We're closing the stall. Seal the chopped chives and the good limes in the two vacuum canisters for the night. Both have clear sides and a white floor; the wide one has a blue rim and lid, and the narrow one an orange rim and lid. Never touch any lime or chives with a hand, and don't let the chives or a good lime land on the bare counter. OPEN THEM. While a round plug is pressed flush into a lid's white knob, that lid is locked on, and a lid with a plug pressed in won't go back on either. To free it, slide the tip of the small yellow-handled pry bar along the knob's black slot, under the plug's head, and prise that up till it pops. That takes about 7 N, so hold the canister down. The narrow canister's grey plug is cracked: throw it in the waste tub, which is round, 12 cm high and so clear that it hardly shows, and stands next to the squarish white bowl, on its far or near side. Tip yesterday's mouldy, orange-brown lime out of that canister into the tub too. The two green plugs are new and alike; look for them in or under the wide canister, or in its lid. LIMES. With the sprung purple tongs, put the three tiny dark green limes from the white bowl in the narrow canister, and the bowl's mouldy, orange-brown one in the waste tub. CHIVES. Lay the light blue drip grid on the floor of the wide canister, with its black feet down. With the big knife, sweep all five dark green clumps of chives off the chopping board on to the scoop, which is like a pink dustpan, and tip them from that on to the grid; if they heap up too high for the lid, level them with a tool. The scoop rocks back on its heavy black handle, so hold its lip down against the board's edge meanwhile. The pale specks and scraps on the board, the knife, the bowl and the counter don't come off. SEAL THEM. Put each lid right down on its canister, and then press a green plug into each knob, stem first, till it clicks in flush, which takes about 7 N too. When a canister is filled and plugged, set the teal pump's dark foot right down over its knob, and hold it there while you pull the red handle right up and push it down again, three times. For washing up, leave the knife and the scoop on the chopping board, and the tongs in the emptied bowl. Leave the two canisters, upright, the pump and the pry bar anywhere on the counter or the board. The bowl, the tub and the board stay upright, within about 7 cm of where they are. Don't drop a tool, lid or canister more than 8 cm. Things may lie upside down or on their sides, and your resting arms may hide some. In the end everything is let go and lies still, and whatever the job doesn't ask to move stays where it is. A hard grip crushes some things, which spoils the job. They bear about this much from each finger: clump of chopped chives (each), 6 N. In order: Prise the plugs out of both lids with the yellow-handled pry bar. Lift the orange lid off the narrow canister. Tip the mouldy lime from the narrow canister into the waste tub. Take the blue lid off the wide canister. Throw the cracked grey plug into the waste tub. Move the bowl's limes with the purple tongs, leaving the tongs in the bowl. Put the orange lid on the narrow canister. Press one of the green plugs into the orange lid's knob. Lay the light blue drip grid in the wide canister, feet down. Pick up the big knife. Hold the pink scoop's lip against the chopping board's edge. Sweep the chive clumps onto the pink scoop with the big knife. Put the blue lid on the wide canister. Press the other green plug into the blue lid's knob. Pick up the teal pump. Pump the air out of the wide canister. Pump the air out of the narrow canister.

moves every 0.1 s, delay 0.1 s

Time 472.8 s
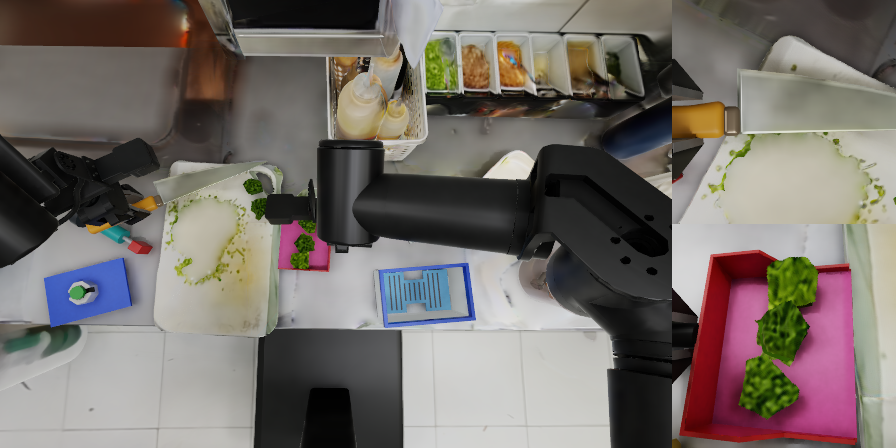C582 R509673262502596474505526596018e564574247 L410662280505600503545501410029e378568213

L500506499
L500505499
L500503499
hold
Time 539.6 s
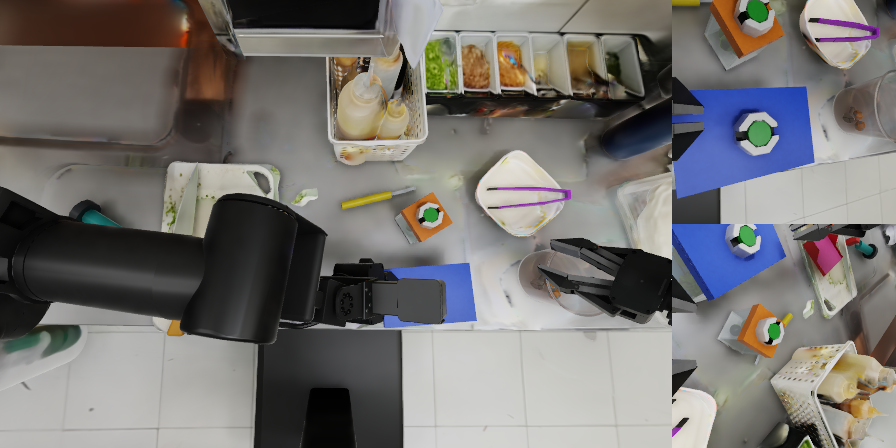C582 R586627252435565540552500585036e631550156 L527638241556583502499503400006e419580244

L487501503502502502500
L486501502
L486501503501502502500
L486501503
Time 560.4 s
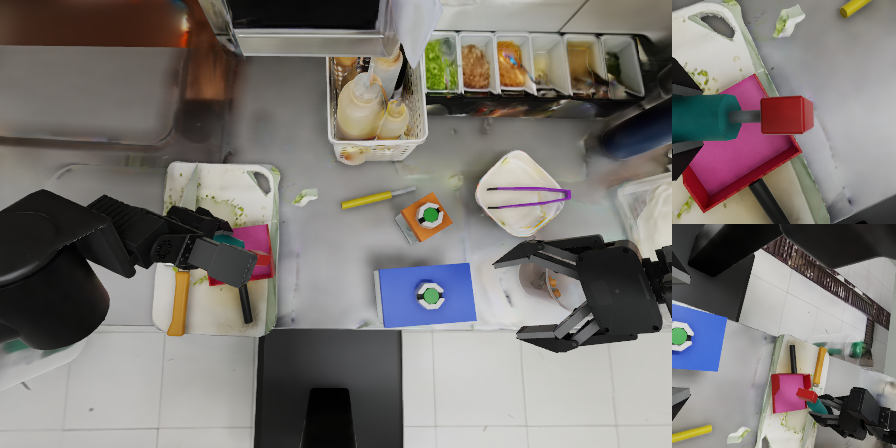C582 R553601239431571483476500597074e633555174 L455649262516599505463511408030e382558219

L514495500500499496490
L517494500500499496490
L517495499500500496490
L517495499501500495490e502506502
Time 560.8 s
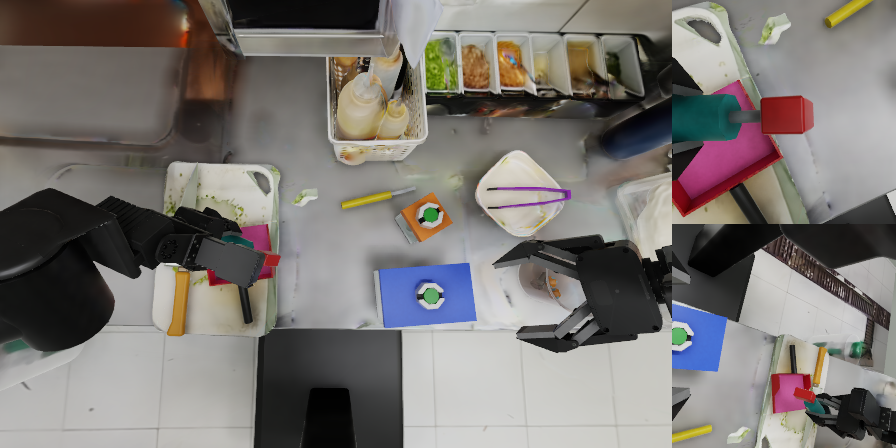C582 R553601239431571483476500597074e633555174 L460648261520598505465512407030e382559221

L517495499500499495490
L515495498499499496490
L515495499500499496490
L516494500501499495490
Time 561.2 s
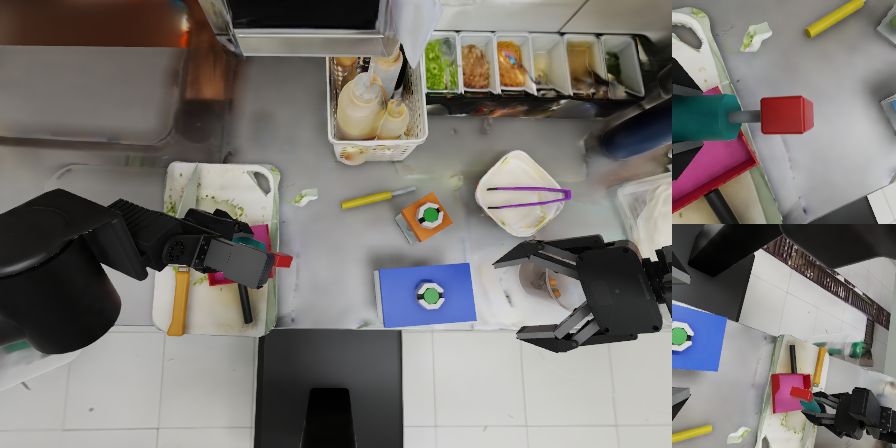C582 R553601239431571483476500597074e633555174 L465646260526597504468513406030e383560222

L517494499500499495490
L517494499500499495490
L517494499500499495490
L513496499500499496490
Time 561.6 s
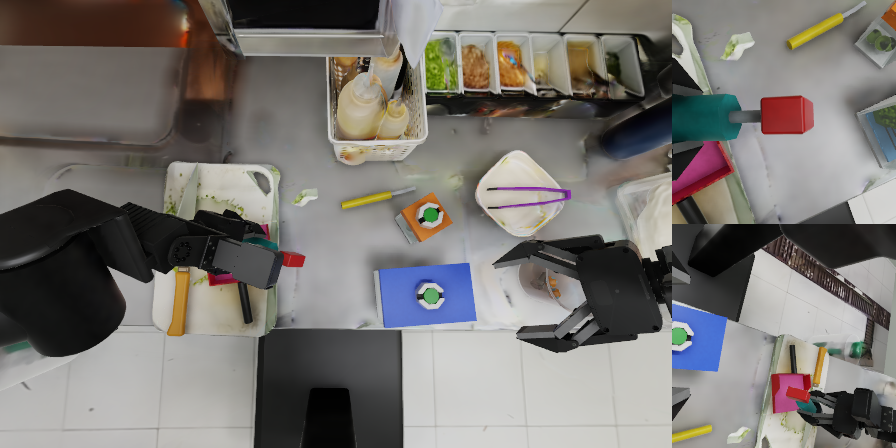C582 R553601239431571483476500597074e633555174 L471644260532595505471514405030e384561223

L513496499500499496490
L515495498500499495490
L517494499500499494490
L517494499500499494490
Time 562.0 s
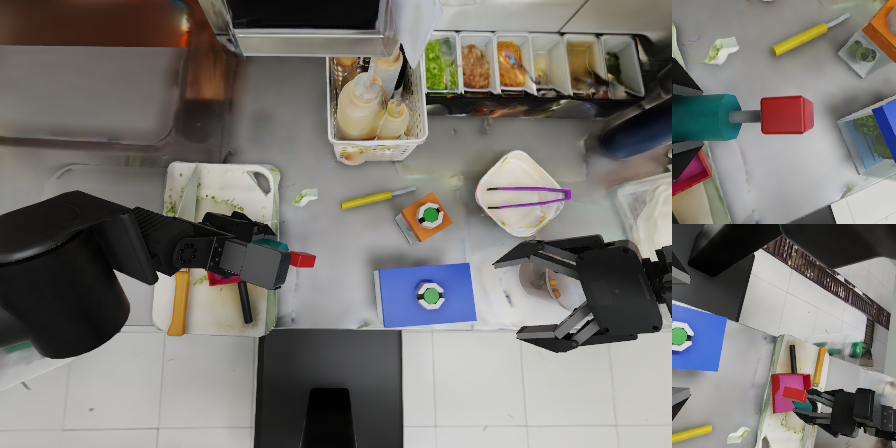C582 R553601239431571483476500597074e633555174 L476643259538593505474515405030e385563223

L516494499500499494490
L513495499500499495490
L513495500500499495490
L515494500500499494490
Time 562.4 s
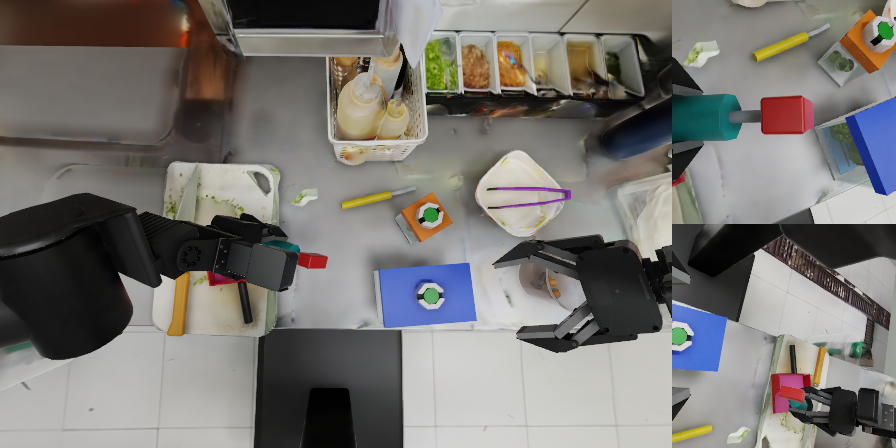C582 R553601239431571483476500597074e633555174 L481642258544590505477516404030e385564224

L517494499500498494490
L517494499500498494490
L516494499500499494490
L513495499500499495490
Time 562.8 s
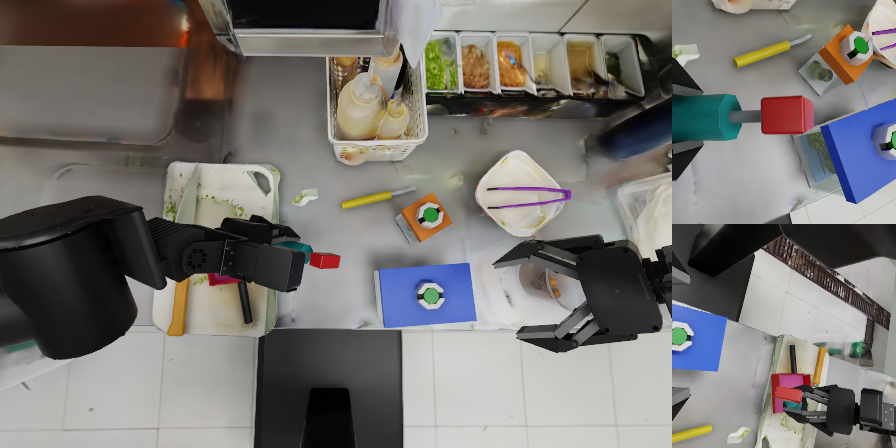C582 R553601239431571483476500597074e633555174 L487640257551586505482517403030e386566224

L513495499500498494490
L515494499499498493490
L516495499499498493490
L516494500500498493490
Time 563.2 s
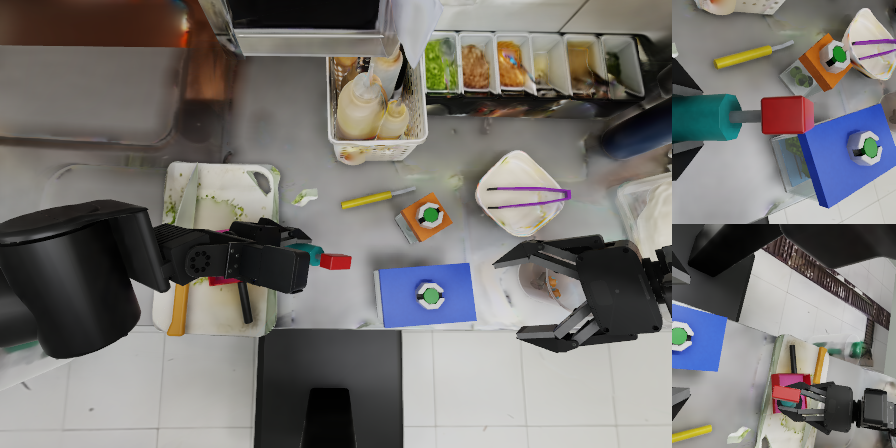C582 R553601239431571483476500597074e633555174 L492638256558582506486517402030e386568224

L516494498500498493490
L512495499500499494490
L513495499499499494490
L515494500499497493490
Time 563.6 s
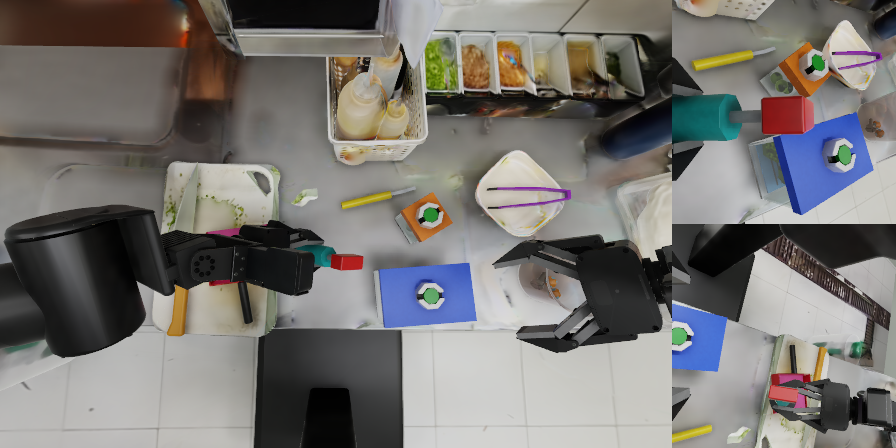C582 R553601239431571483476500597074e633555174 L497637256564576507490517402030e386570224

L517494499500497492490
L516494498500498492490
L516494498499498492490
L511496499499499495490
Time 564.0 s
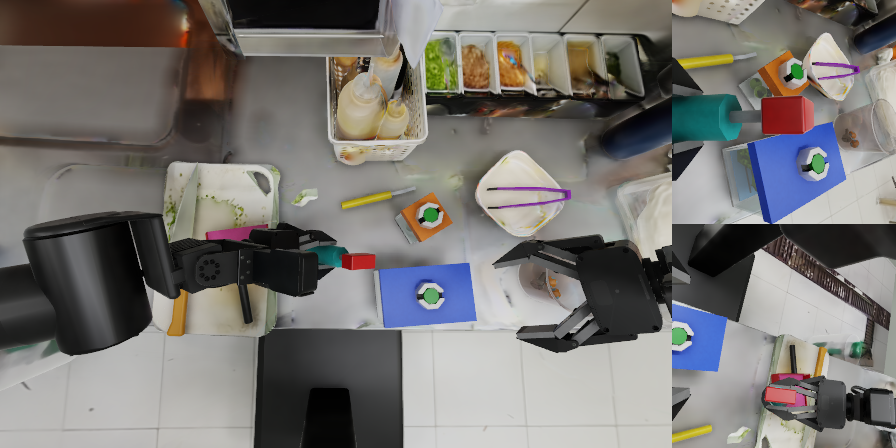C582 R553601239431571483476500597074e633555174 L503635255572569509496517401030e387573224

L511496499500499495490
L514493500500498492490
L516494498499497492490
L515495499499497492490
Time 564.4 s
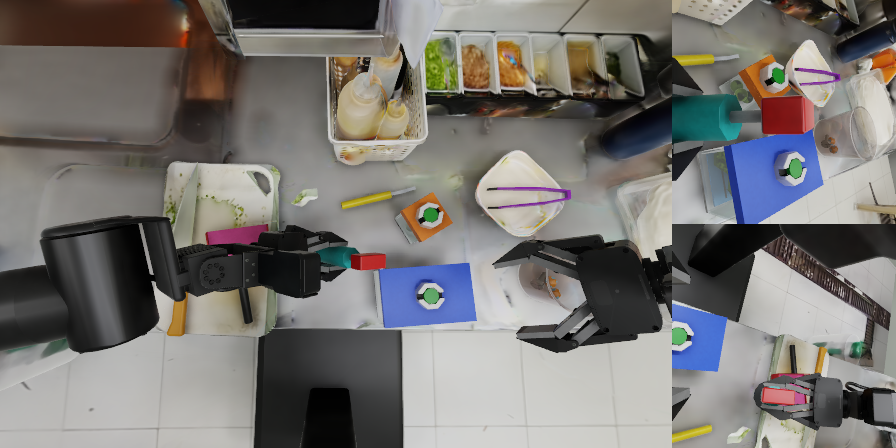C582 R553601239431571483476500597074e633555174 L508634255577563510500516401030e387575223

L513495498499499494490
L512495499499498494490
L515493499500498492490
L516494498500498492490
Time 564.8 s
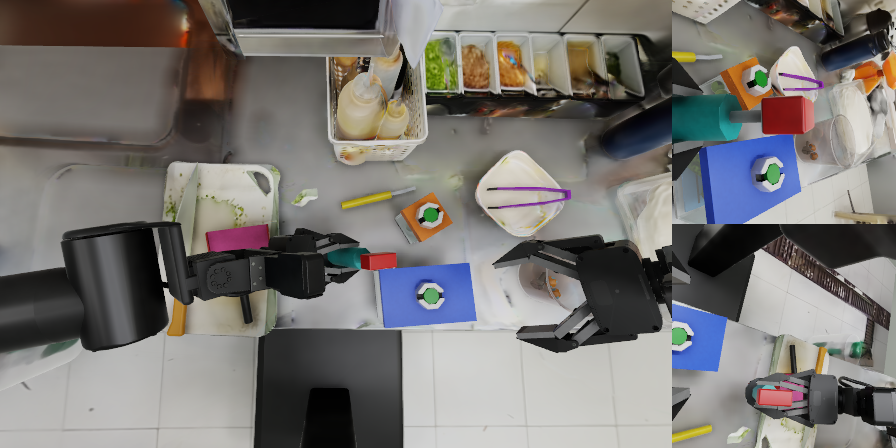C582 R553601239431571483476500597074e633555174 L513632254582556512505514401030e388578223

L516494499499497492490
L512495499499498494490
L512495499499498494490
L514493499500498492490
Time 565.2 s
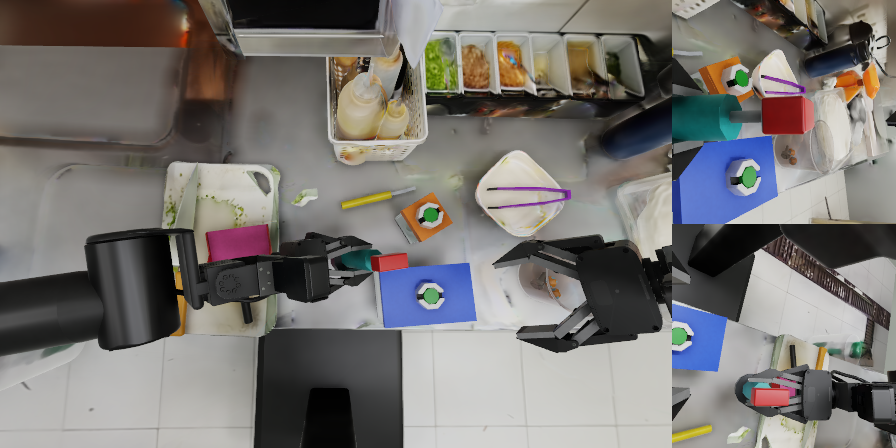C582 R553601239431571483476500597074e633555174 L518631253586548514510512401030e390582223

L516493498499498492490
L516495498499497492490
L513494499500498494490
L511495498499499494490
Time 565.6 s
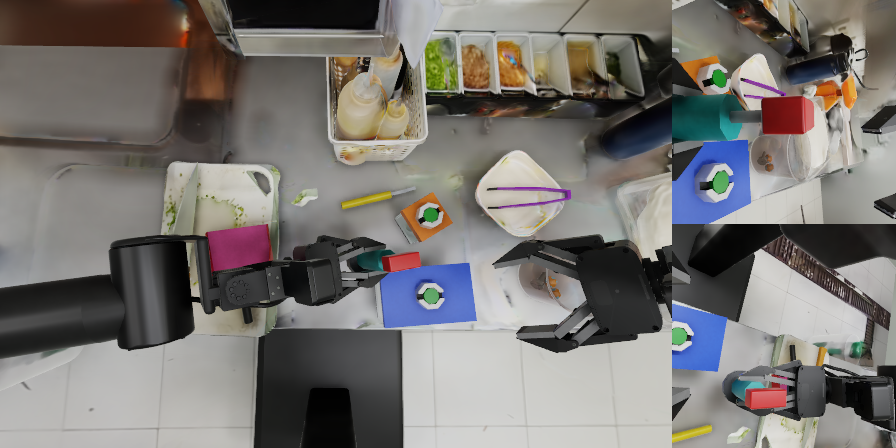C582 R553601239431571483476500597074e633555174 L523629252590539517514509401030e392586223

L512493500500498493490
L512495499500498494490
L512495499499498494490
L511495500500498494490
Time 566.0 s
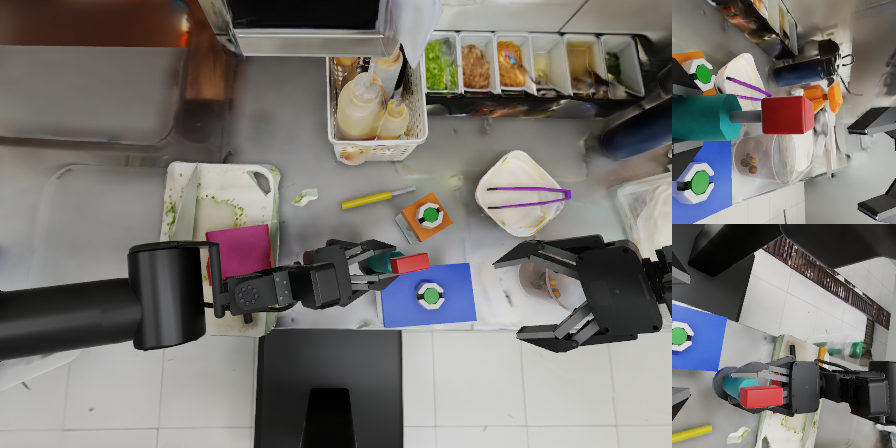C582 R553601239431571483476500597074e633555174 L527628252593532519517507402030e394589223

L509495499500499495490
L507496499500499496490
L507495501500499496490
L507495500500499496490
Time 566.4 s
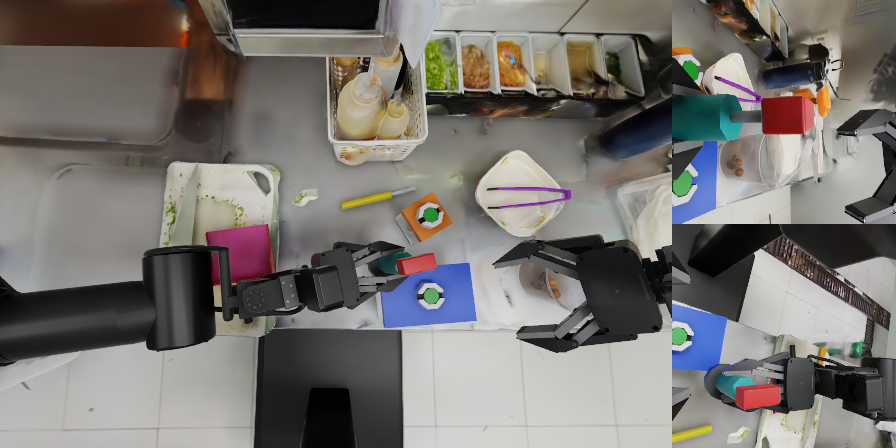C582 R553601239431571483476500597074e633555174 L530627251594527520520505402030e395592223

L507495500500499497490
L507495500500499497490
L506495501500499496490
L506495501500499496490
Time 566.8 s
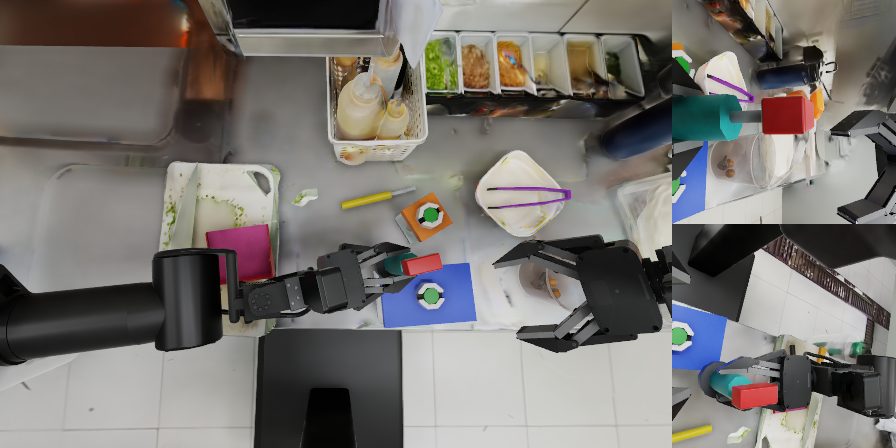C582 R553601239431571483476500597074e633555174 L532626251595524521521504402030e397594223

L506496500500499497490
L506495500500499497490
L506495501500499497490
L506495501500499497490
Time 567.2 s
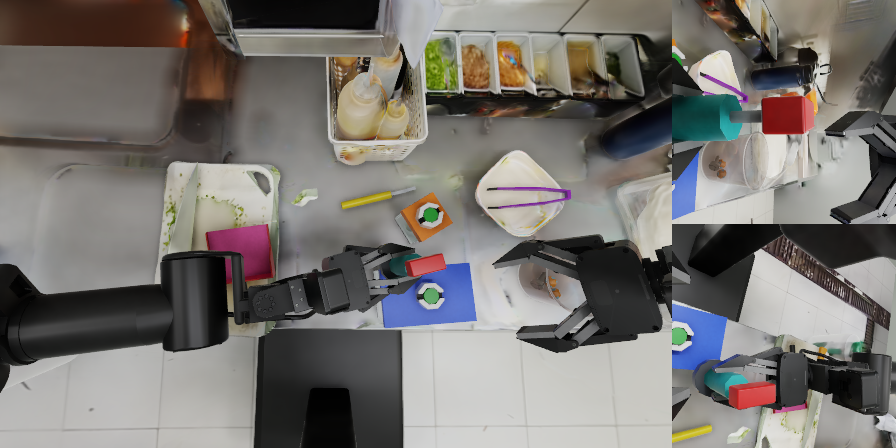C582 R553601239431571483476500597074e633555174 L534626251595521523523502403030e398596223

L506494500501499497490
L506495500501499496490
L506495500500499496490
L504497501
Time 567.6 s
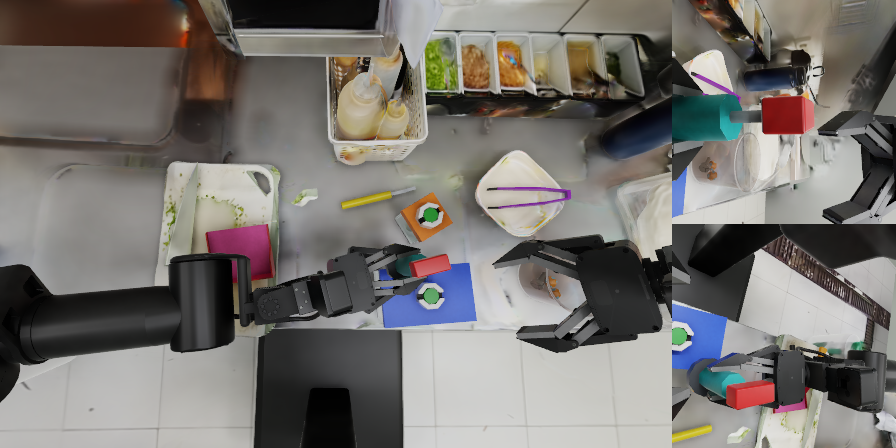C582 R553601239431571483476500597074e633555174 L536625250596517524524502403030e400598223

L502496501
L501496502
L501496502
L501496501
L501496501
L501497501
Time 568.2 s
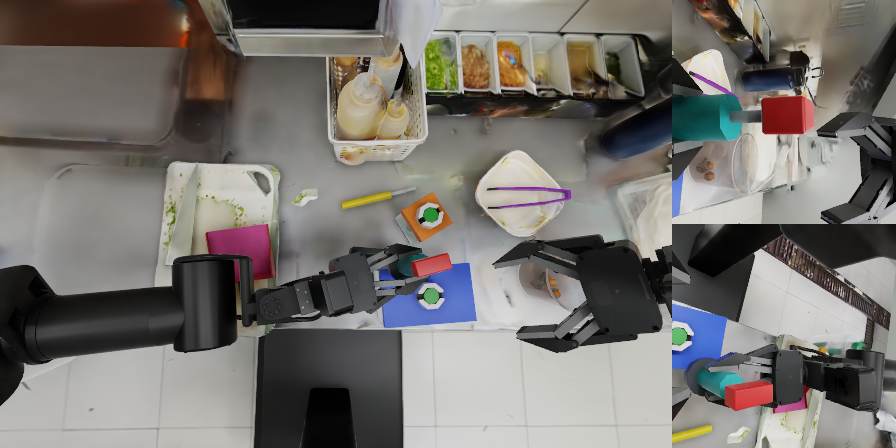C582 R553601239431571483476500597074e633555174 L536625251596516524524501403030e400599223

L501498500
hold
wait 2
L502499494501500497490
L504499489501500494490
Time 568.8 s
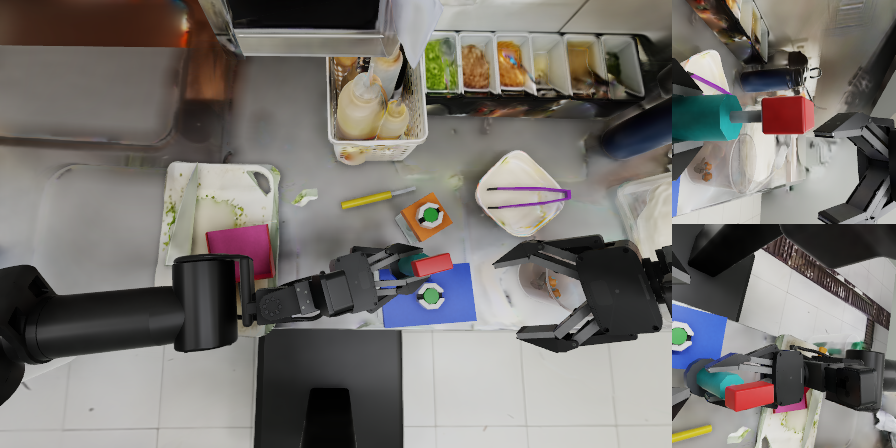C582 R553601239431571483476500597074e633555174 L537624250596515524524502403030e400599223

L504503485500500494490
L503504488500500495490
L503504488500500495490
L504503487501500494490
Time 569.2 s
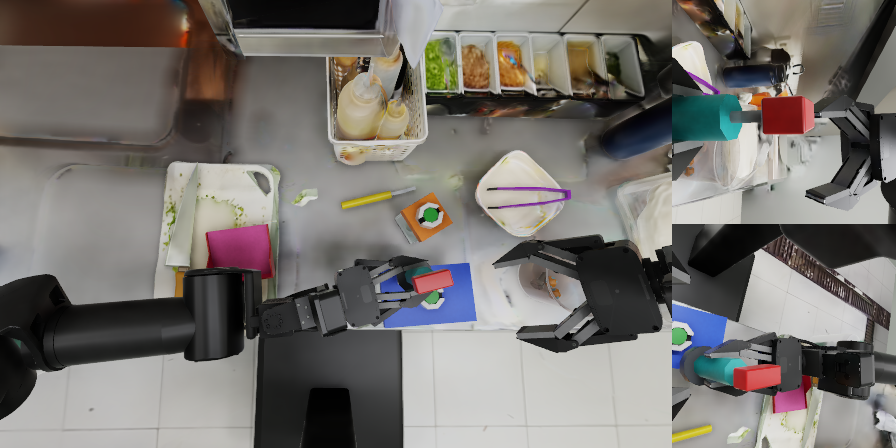C582 R553601239431571483476500597074e633555174 L538623246597505525525501403030e402603220

L505504484500501494490
L504504488500500495490
L503504488500500495490
L504503486500500494490
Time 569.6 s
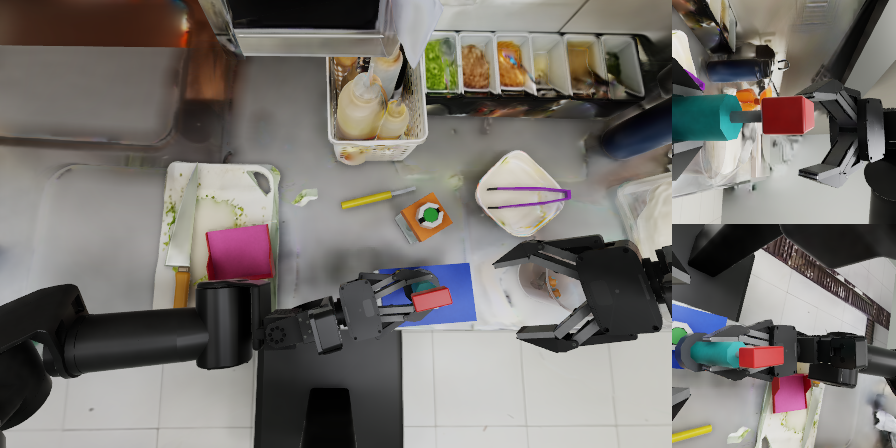C582 R553601239431571483476500597074e633555174 L540623241597496525525501403030e404608217

L505504485500500494490
L504504488500501495490
R499502499500500500491 L502509494
R497503499500500500491 L500514498
